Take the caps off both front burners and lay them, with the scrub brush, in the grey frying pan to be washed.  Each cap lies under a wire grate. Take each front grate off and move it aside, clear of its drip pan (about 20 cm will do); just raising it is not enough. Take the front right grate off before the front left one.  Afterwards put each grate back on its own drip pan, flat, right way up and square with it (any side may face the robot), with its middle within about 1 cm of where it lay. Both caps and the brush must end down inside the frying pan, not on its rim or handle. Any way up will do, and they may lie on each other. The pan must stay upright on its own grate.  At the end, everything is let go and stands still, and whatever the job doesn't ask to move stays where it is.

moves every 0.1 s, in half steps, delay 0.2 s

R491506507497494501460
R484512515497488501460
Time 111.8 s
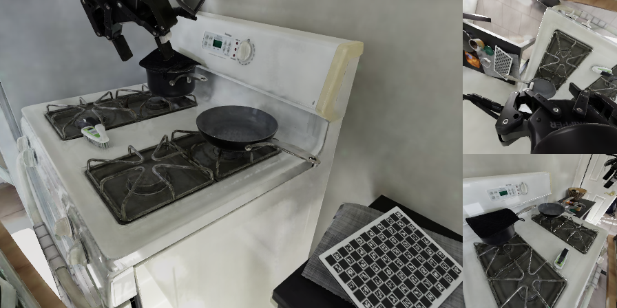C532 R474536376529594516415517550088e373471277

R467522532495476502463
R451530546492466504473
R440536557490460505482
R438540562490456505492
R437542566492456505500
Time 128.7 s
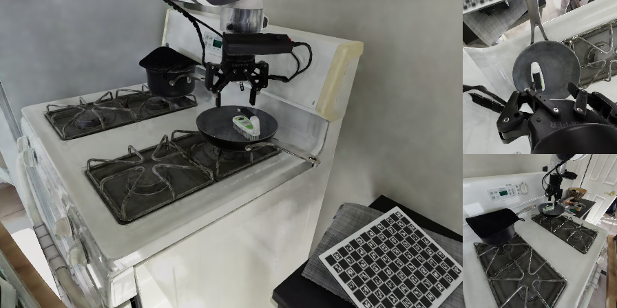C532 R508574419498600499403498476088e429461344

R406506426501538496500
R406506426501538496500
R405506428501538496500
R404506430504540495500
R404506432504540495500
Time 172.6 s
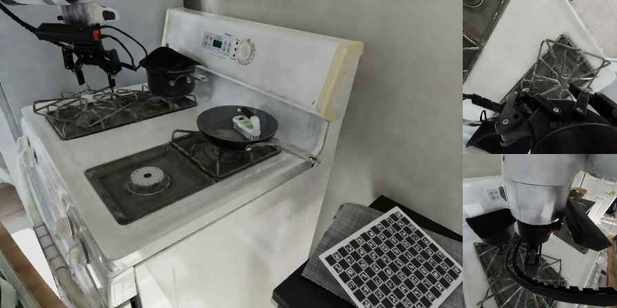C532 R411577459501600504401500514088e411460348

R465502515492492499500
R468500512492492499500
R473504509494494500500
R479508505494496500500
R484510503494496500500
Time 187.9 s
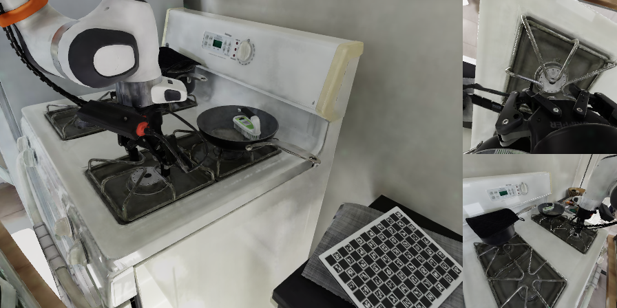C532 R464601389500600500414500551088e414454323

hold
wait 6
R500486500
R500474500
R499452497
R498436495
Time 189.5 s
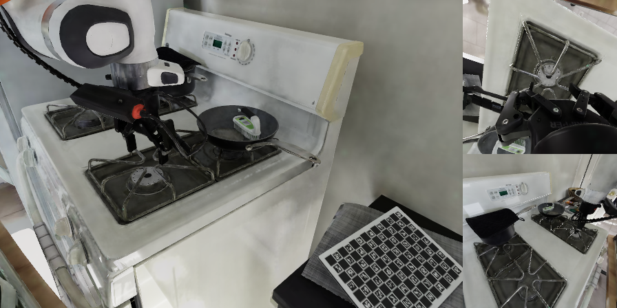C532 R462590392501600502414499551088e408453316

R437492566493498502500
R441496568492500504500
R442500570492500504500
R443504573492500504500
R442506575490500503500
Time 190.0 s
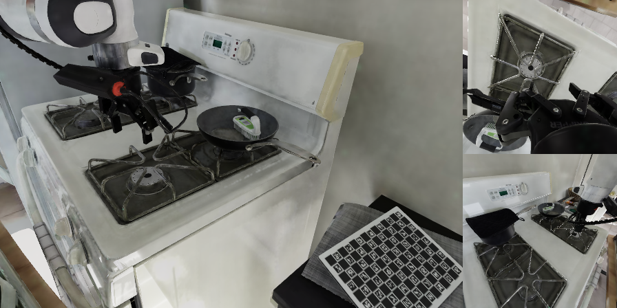C532 R451587404501600504413499549088e406453316

R442506575490500503500
R442506576490500503500
R442506576492500504500
R442506576492500504500
R440508576492502504500
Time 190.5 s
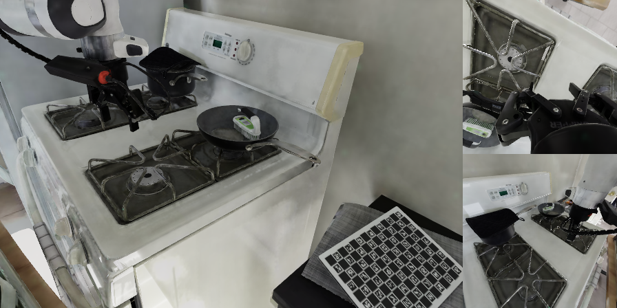C532 R440586417501600504412499548088e408453323

R440508576490502503500
R440508576490500503500
R440508576491500501500
R442508575491500501500
R444508575492500499500
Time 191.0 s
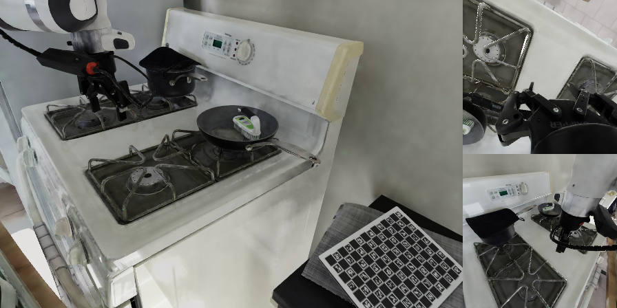C532 R428586431500600504412498548088e409455332

R447510574490498498500
R449510575490498498500
R448510577490498498500
R448510577491498497500
R448510577491498497500
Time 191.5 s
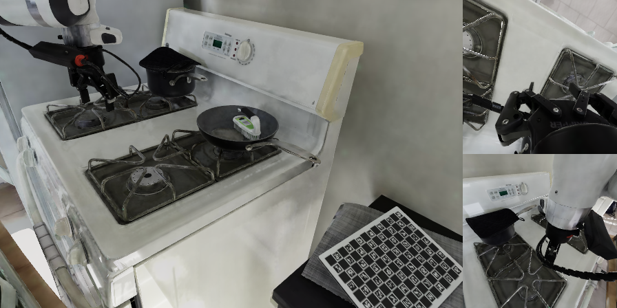C532 R417586444499600504412497548088e410457341

R449512575491498497500
R466512556493500497500
R472512552493500497500
R477510545491500497500
R478508541491498497500
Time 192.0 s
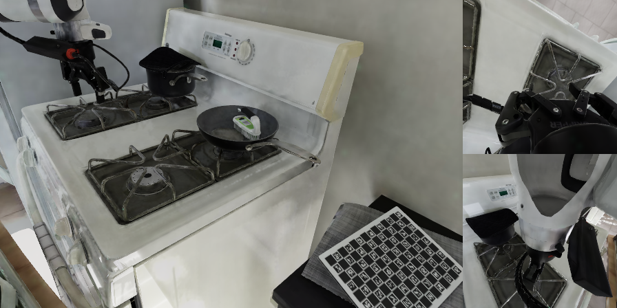C532 R407586456498600504412497547088e411461350

R480508535493498495500
R484512530493500495500
R489514524493500495500
R492514521491500495500
R493514519493500495500
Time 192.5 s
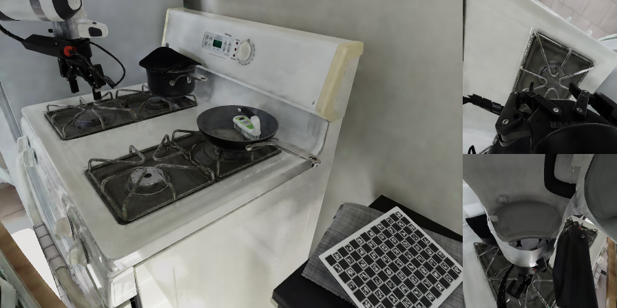C532 R402586462498600503412497547088e411463355

R496514518493500495500
R498518512493500497500
R502522507493500497500
R505520504493500495500
R505516504493500495500
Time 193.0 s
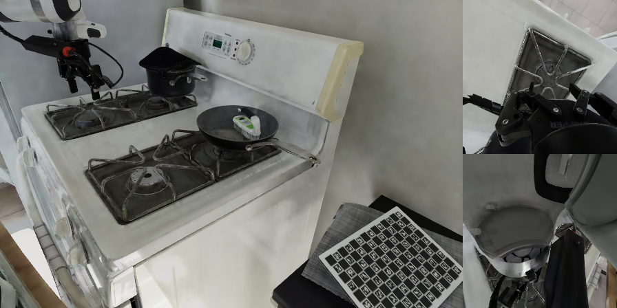C532 R401588464498600503412497547088e411465358

R505510504493500495500
R505508504495500496500
R505508504495500496500
R506508502493500495500
R504508501495500496500
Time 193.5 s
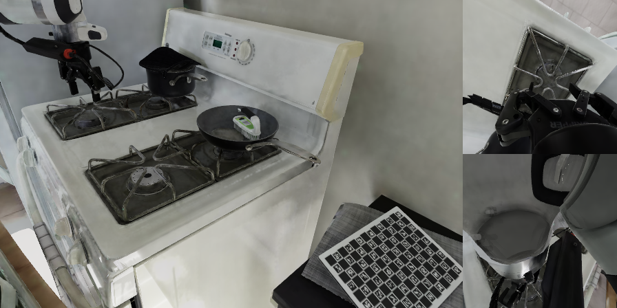C532 R401589464498600502412497547088e411466359

R503506503
R502502501
hold
R503498499
R503498499
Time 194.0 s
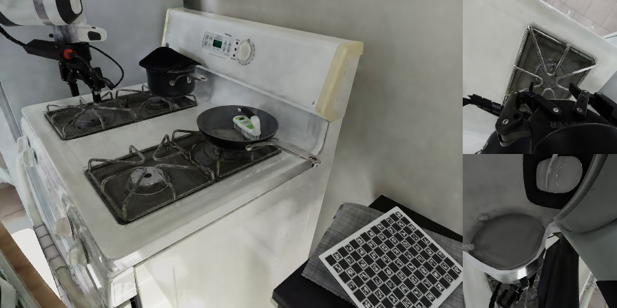C532 R401590465500600500412500547088e411466361

hold
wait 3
R503508499
R504518501
R504528501
R504534501
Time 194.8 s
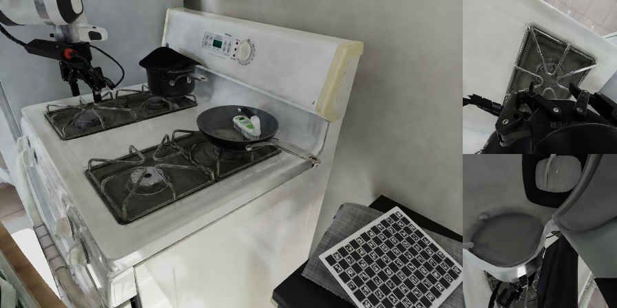C532 R401590465500600500412500547088e412467361

R502532505
R502530507
R501526509
R500526511
R503522510
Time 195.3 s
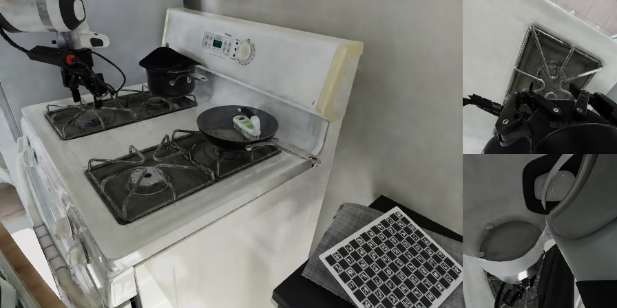C532 R402595464500600498411501546088e412468363

R503520510
R503520510
R503514510
R504512508
R504508508
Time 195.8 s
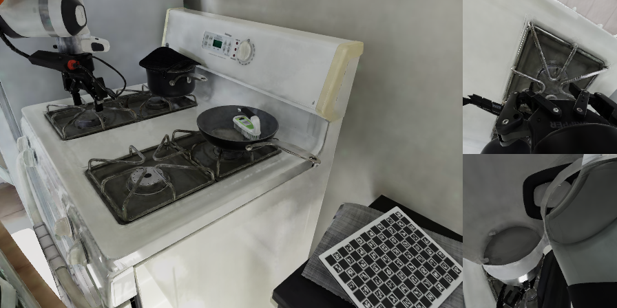C532 R401598464500600498411501546088e412469364

R504506508
R504506508
R504506508
R504506506
R504506501
hold
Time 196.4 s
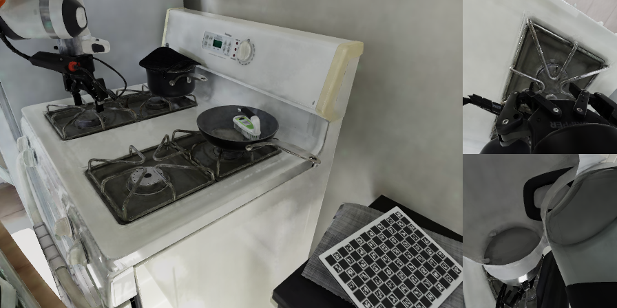C532 R402598465500600500412500547088e413469365

hold
hold
R496498499
hold
hold
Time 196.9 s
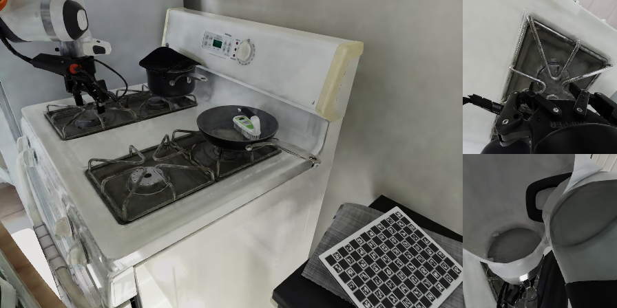C532 R402599465500600500412500547088e413470365

hold
hold
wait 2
R500498500500502500462
R500498500500502500462
R500498500500502500465
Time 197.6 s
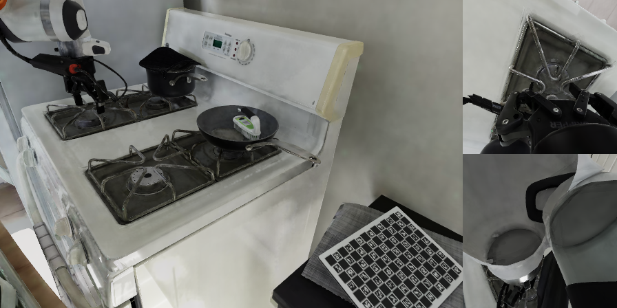C532 R402599465500600500412500547085e412470365

R500498500500500500475
R503498499498500499484
R503498499497500501484
R503498499497500501484
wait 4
R501484498
R499470497
R497442497
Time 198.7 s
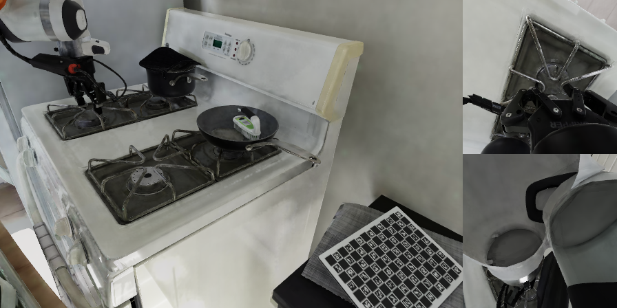C532 R402599465500600500412500547067e412469364

R493416497
R501400485
R506394472
R523416451504504501490
R534444432504508501490
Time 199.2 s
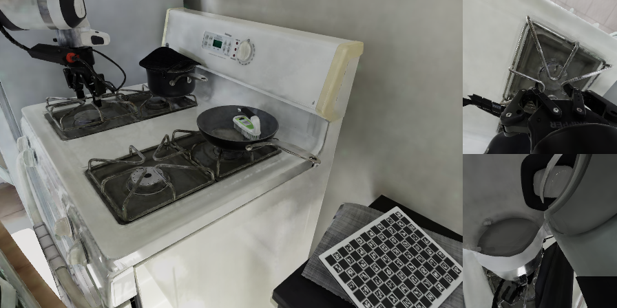C532 R403589464501600498413502549067e412466360

R544468416503510503490
R551482410503510503490
R552484413506508502490
R553484420507508503490
R552482423510508502490
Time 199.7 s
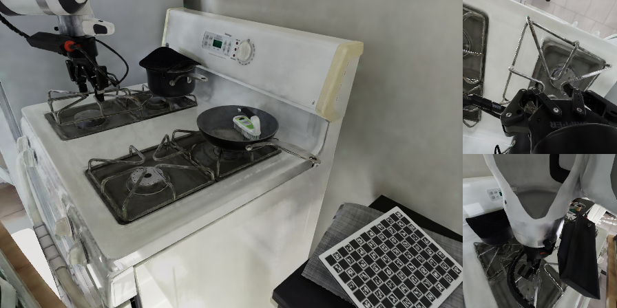C532 R413585451501600496417503556067e411460349

R551482425510508502490
R551482425511508500490
R551480425511508500490
R553480428511508500490
R553480428511508500490
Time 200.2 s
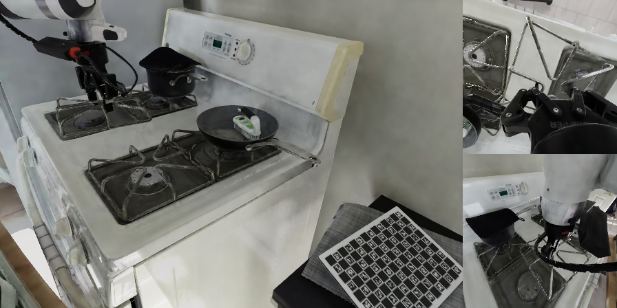C532 R424585436500600495422503562067e411456339

R554482430511508500490
R554482430511508500490
R554482430511508500490
R556482431513508500490
R555482433513508499490
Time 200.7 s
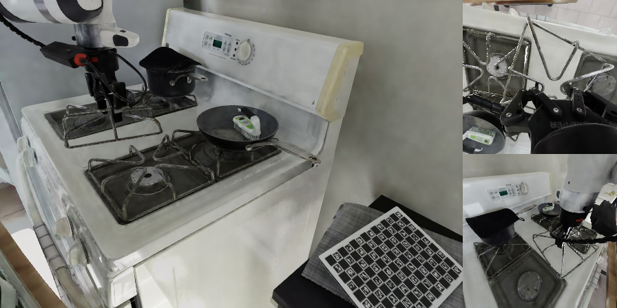C532 R435584421500600494427504568067e409454328

R557482434511508498490
R557482434511508498490
R557482434511508498490
R559482434512508496490
R561482435512508496490
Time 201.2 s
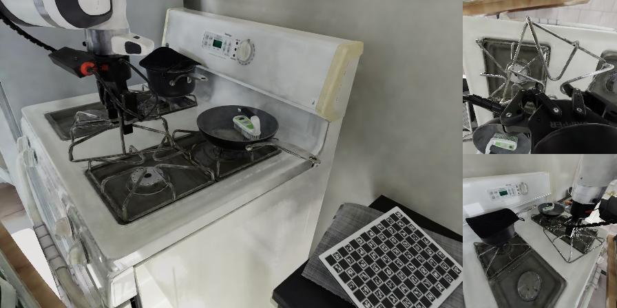C532 R446584407498600495433503574067e407453319

R562482436510508495490
R562484436510508495490
R548484458509504493490
R544492461509502493490
R540498468507500492490
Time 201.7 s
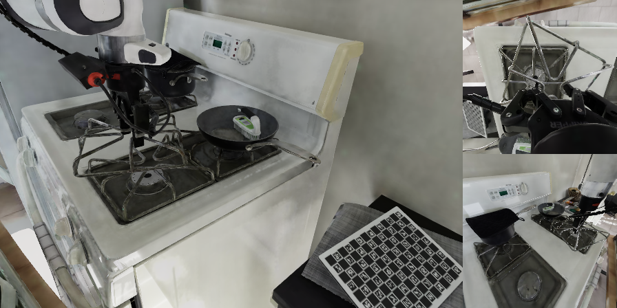C532 R456584394496600496440500580067e405453313

R541502470507500492490
R536510479508498490490
R529512490508496490490
R522514498506496489490
R520512503505494491490
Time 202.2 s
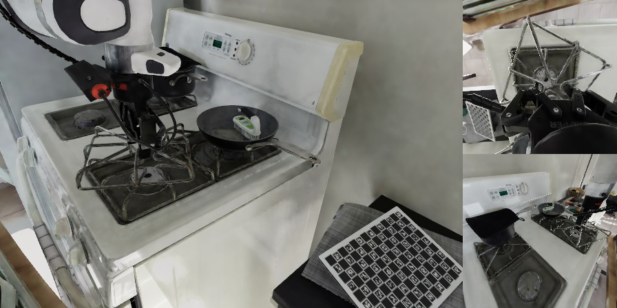C532 R460587388496600497442500582067e405453311

R521512508505494491490
R520514510505494493490
R522510510505494493490
R519508507505494493514
R517506506504496495506
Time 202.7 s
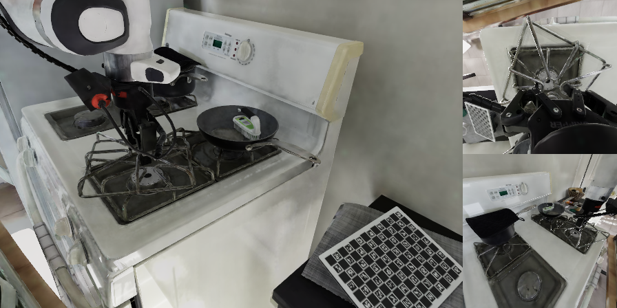C532 R460589387497600498442500581067e405453312

R518506504502496494506
R517504506502496494500
R516502508505494493500
R514502507504496495500
R511504504
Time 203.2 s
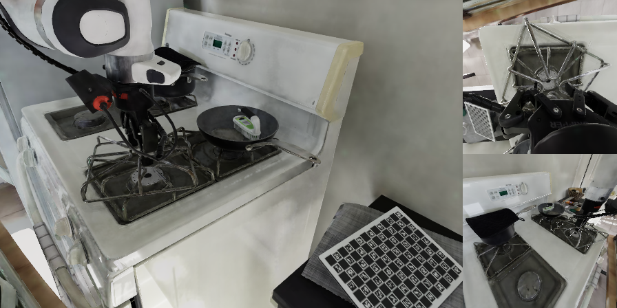C532 R461590388498600499442500581072e406453312

R506504500
R503504499
R499504497
R499504497
R499506497
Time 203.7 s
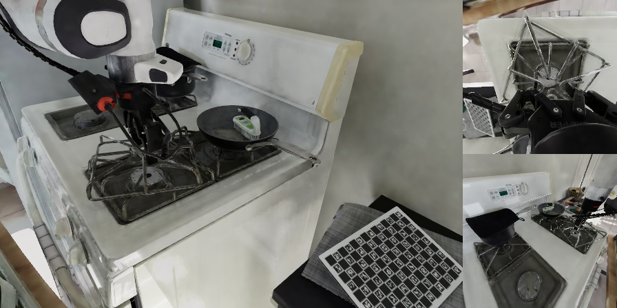C532 R462590388500600500441499580072e406453313

R498508499
R496510499
R496510499
R496508499
R496504499
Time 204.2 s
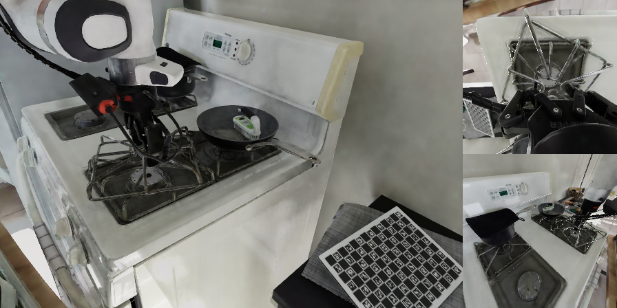C532 R463591388500600500441500580072e407453314

R496500499498500499516
R496498499498500499516
R496498500500500500513
R496498500
R496498500
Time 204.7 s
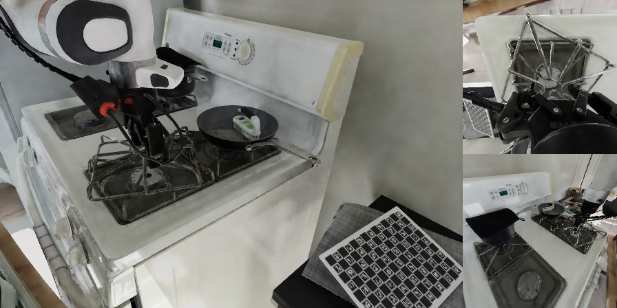C532 R463592388500600500440500580088e407453314

R496498500
R496498500
R496498499
R496498499
R496498499
R496498499
R498498499
R497496501
R497496501
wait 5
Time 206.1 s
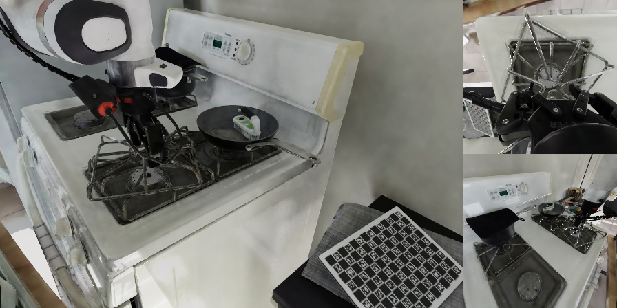C532 R462591388500600500440500580088e406453313

hold
R498488499
R496476499
R496454499
R498436499
R487434519498494499500
R475440538500488500500
R457462557500480500500
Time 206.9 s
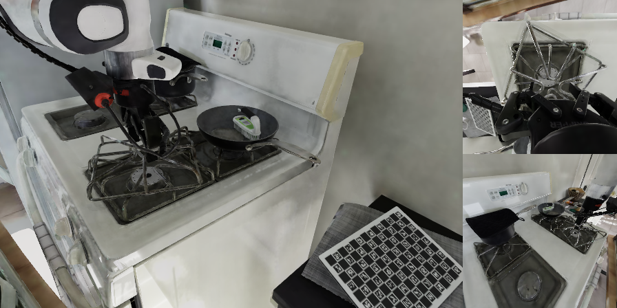C532 R462585388500600500440500580088e404453310

R446480570497476501500
R442494576497474503500
R441500578497472503500
R444504582497472503500
R445508584495472502500
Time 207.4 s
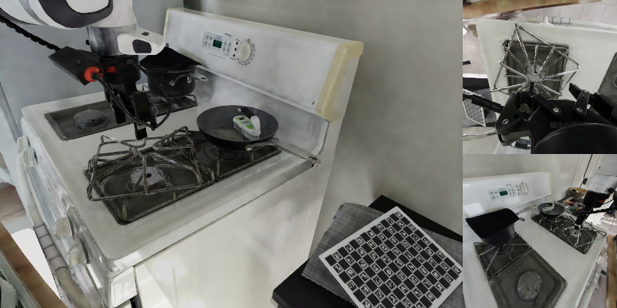C532 R452579399501600502430500572088e401454308

R446508587495472502500
R446510587496470505500
R446510589496470505500
R446512589496470505500
R446514589495468502500
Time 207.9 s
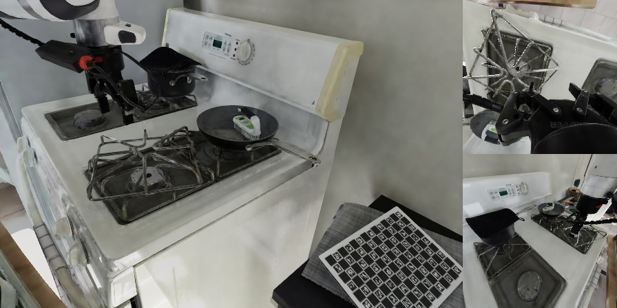C532 R440579412502600502420500560088e404453315

R446516589495468502500
R446518589495468502500
R448522587495468502500
R448524587495468502500
R450528588495470502500
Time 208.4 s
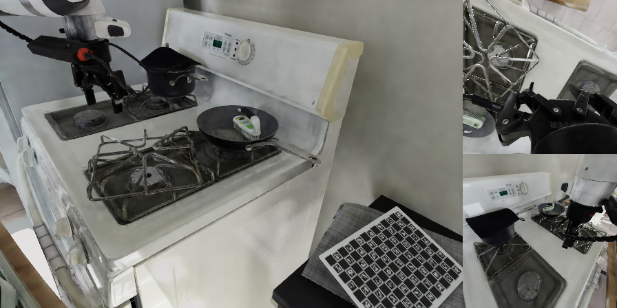C532 R429579426501600502412500547088e406454324

R450530588496472500500
R452532589496472500500
R454536589496472499500
R454538589496472499500
R456540590496472499500
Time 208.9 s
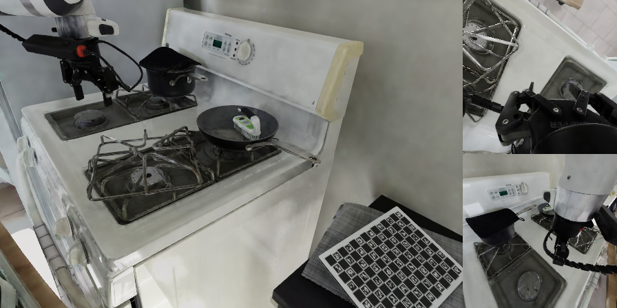C532 R417582439499600502406499534088e408456336

R456542590496472499500
R455542592494472498500
R456544590494472498500
R472538569494478498500
R477538562495478496500
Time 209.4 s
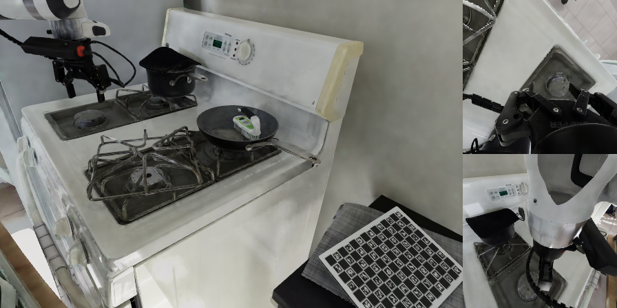C532 R406585452499600502402498522088e410460348

R482538555495478496500
R483536551497478497500
R488534543497482497500
R496538533495486496500
R501540526495488496500
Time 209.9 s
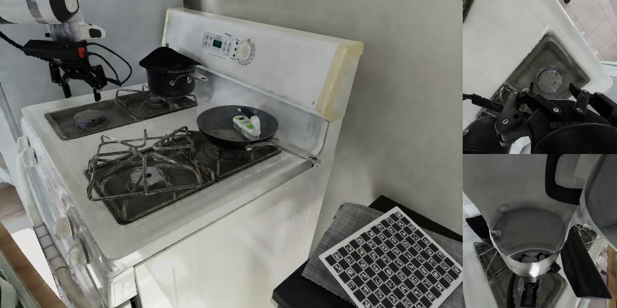C532 R400589461498600502401498513088e411464356

R505542521495490496500
R506542519497492497500
R506542517497492497500
R508534518498492495500
R508536518500492496500
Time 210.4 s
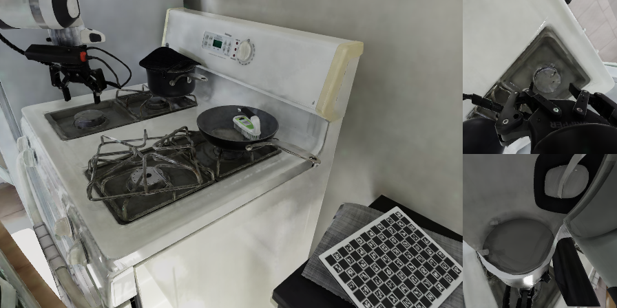C532 R399592462498600500401498512088e411466360

R508536518500492496500
R509534516500494496500
R511530517501494496500
R510526519501494496500
R510524519501494496500
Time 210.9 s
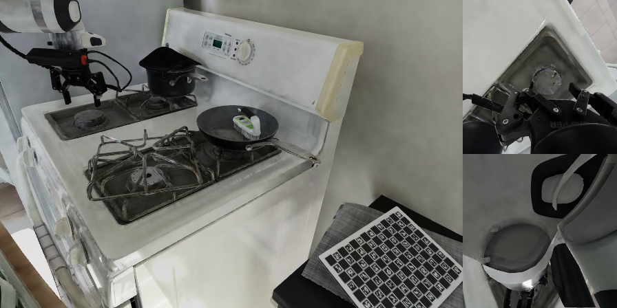C532 R398594462498600499401498511088e411467361

R510524519501494496500
R510524519501494496500
R509522516501496496500
R508516514
R505508508
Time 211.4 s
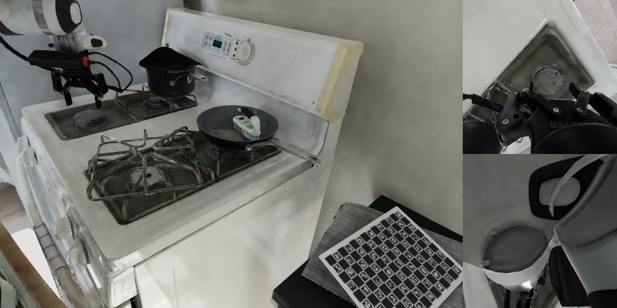C532 R399596463499600499400499509088e412468363

R503500503
R500496500
R499494497
R500496496
R502496494
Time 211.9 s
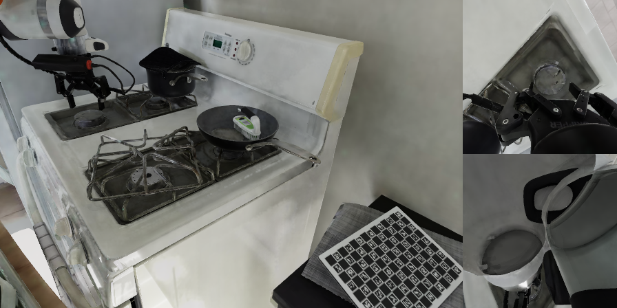C532 R400598465500600500400500509088e412469365

R502496494
R502496494
R502496494
R500496494
R500496494
R500498494
R500498494
R500508496
R501516498
R500524500
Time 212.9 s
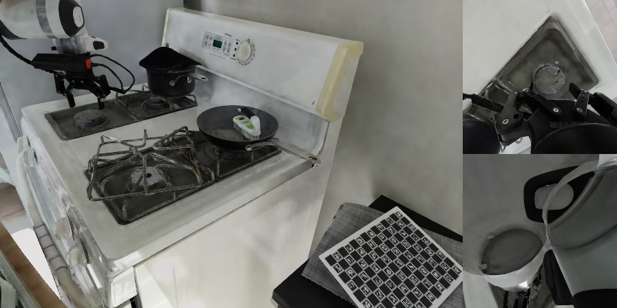C532 R400598465500600500400500509088e412469365

R500528504
R499530508
R497532509
R496534511
R496530511
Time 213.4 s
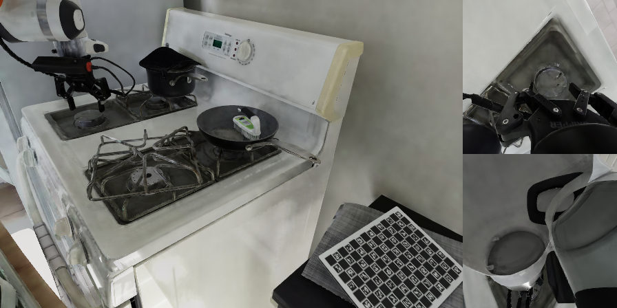C532 R400600463500600499400501508088e412469365

R496528511
R496526511
R496522511
R496518511
R496516511
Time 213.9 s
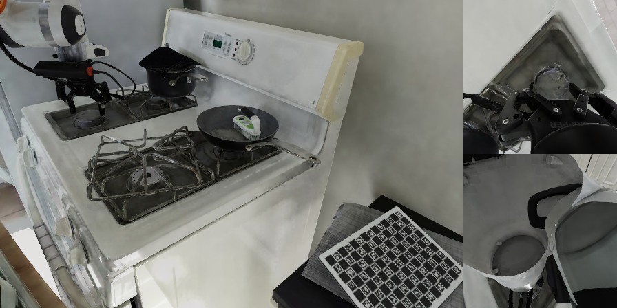C532 R400602463500600499400500508088e412470366

R496514511
R497514509
R499510508
R499504508
R499500508
